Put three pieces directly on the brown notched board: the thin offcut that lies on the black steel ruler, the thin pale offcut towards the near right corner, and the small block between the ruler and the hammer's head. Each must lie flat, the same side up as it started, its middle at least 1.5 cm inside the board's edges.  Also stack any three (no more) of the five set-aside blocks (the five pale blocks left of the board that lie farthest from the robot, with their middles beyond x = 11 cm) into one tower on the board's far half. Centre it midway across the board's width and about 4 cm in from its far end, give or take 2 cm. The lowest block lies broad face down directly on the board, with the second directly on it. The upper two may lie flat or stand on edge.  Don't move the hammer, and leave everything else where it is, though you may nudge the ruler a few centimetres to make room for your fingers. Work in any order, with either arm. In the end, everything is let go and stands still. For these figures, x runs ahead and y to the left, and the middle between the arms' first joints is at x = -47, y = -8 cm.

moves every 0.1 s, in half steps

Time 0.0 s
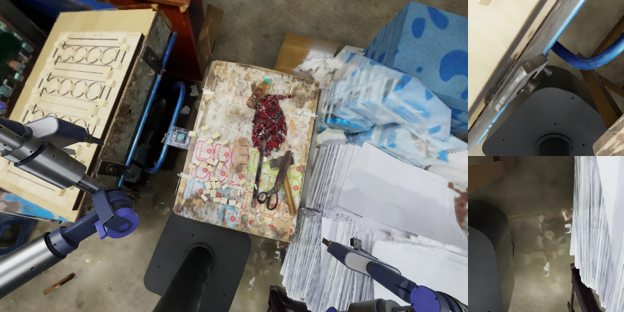C582 R596675192499600499593500464090e584660135 L377644281501600500594499534090e410632238

R474498508500492500500
R450494521501486499500
R416494531501476499500
R393494540500470500500
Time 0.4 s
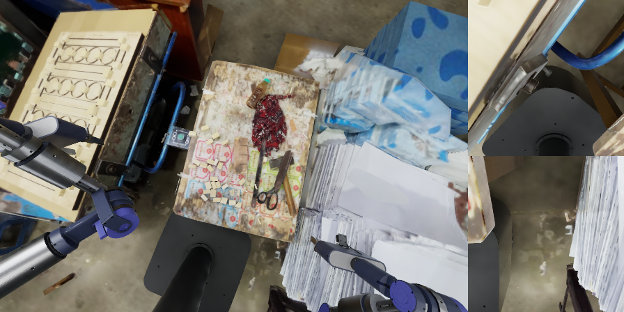C582 R582675196499600499597501478090e579661139 L378644281501600500594499534090e410632238

R381494544501466501500
R378496544503464500500e456496540
R378500544501466499500e456494540
R379502545501466499500
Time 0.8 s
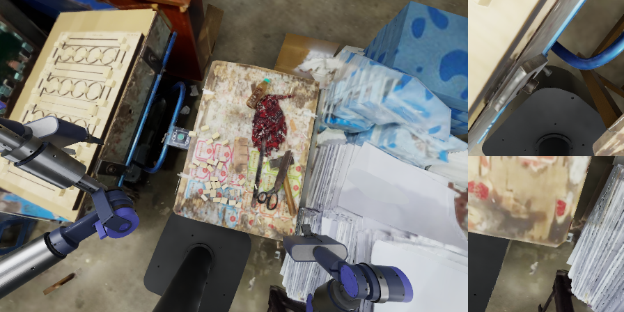C582 R559675202499600498600501501090e570660146 L378644281501600500594499534090e410632238

R381506544501466501500
R386508541501468501500
R415506533501476499500
R440502525501482499500
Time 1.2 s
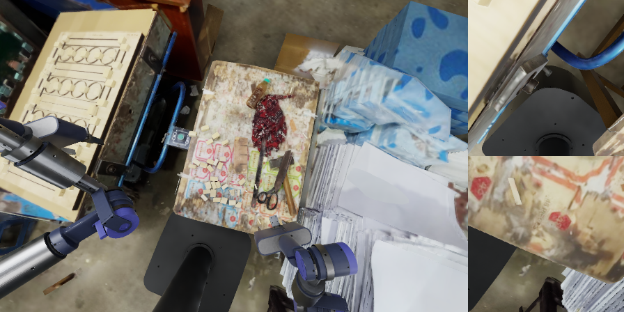C582 R535677209499600498597502525090e557659152 L378644281501600500594499534090e410632238

R473500515501492499500
R494498508
R503498506
R503498506
R504496507
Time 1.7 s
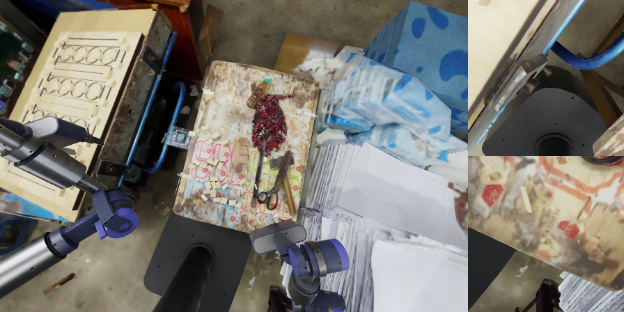C582 R532677210499600499596502527090e556659153 L378644281501600500594499534090e410632238

R501498504
hold
hold
hold
R494516497500494500460
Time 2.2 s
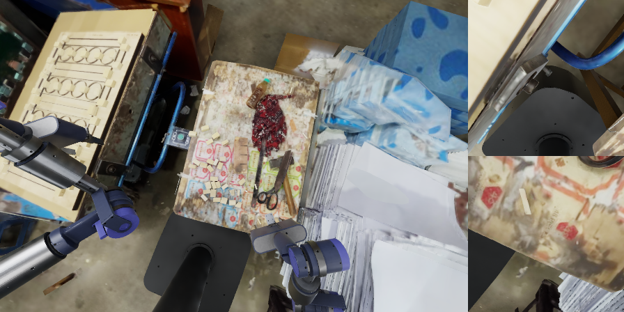C582 R532677211499600499596501528081e556659153 L378644281501600500594499534090e410632238

R490532493500488500460
R483552486500480500460
R478566483500474500463
R483562486500480500477
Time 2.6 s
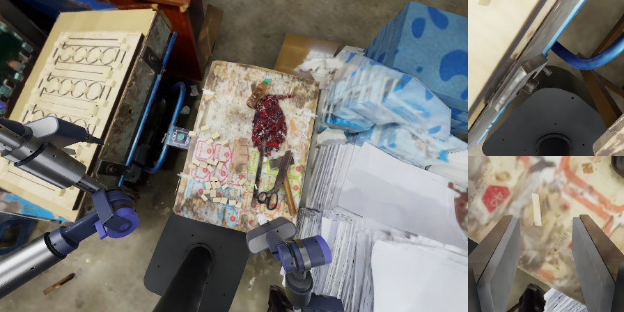C582 R529688209499600500591501542023e557662147 L378644281501600500594499534090e410632238

R490552490500488500493
R497538494499494501500
R500526497
R500512500
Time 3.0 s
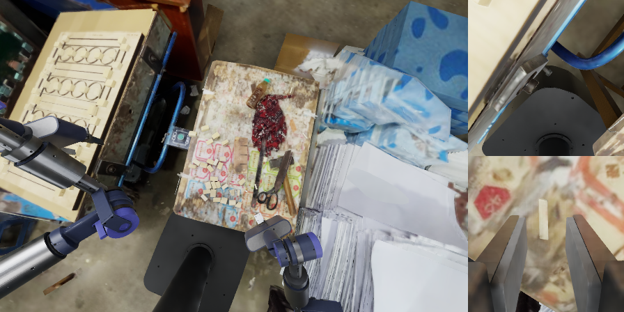C582 R528695208499600499589502545019e558664142 L378644281501600500594499534090e410632238

hold
hold
hold
R500516497
R499530493
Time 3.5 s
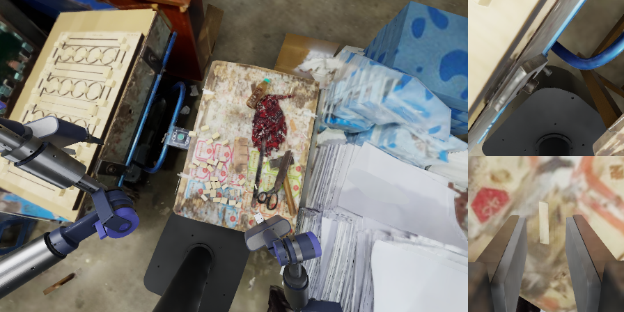C582 R528697208498600500589502545019e558665141 L378644281501600500594499534090e410632238

R499530493
R500526497
R501518499
R501510499
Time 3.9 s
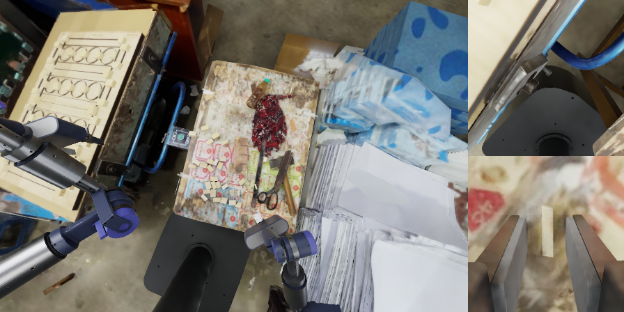C582 R528701207498600499589502545019e559666138 L378644281501600500594499534090e410632238

R500504500499500499495
R500502500499500499495
R500502500500500500493
R500502500500500500494
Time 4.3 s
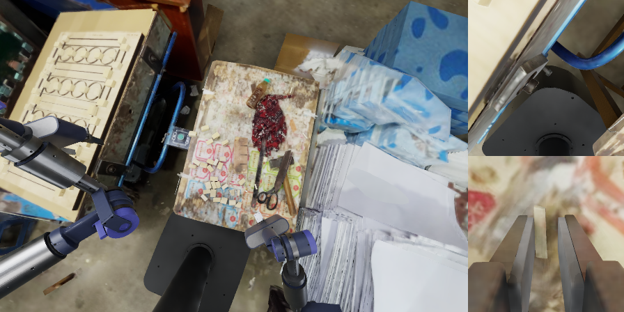C582 R529702207499600499589501545011e559665138 L378644281501600500594499534090e410632238

R499500499500498500495
R499500499500498500495
R499500499500500500495
R499500499500500500495
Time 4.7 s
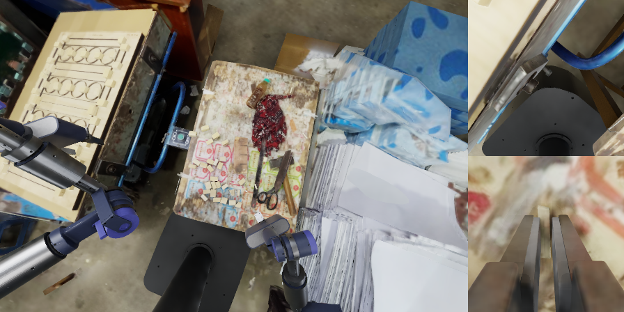C582 R529702208500600500590500545006e559665138 L378644281501600500594499534090e410632238

R497502500500500500495
R497502500500500500495
R499500499500500500507
R497478500
R497454500
R490438527
